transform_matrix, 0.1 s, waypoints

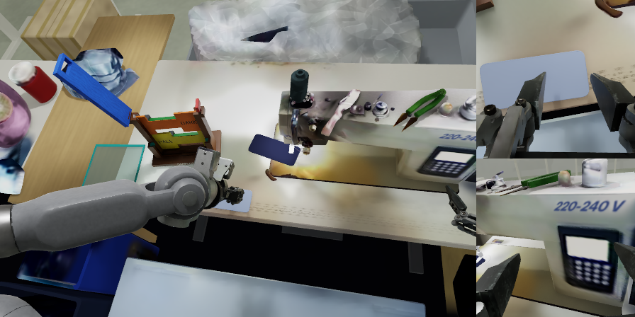R 421 -338 220, 93 24 -27, 25 -97 -1, 88. L 445 164 85, 37 -12 -92, -27 -96 2, 43. Camera 154 -2 870, 44 18 -88, 8 -98 -16
right matrix: 0.262 0.247 0.933 0.421 0.053 -0.969 0.242 -0.338 0.964 -0.014 -0.267 0.220; gripper: 0.088
left matrix: 0.889 -0.274 0.368 0.445 -0.246 -0.961 -0.122 0.164 0.387 0.018 -0.922 0.085; gripper: 0.043

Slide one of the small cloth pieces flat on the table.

left matrix: 0.894 -0.261 0.363 0.447 -0.236 -0.965 -0.113 0.173 0.380 0.015 -0.925 0.078; gripper: 0.044
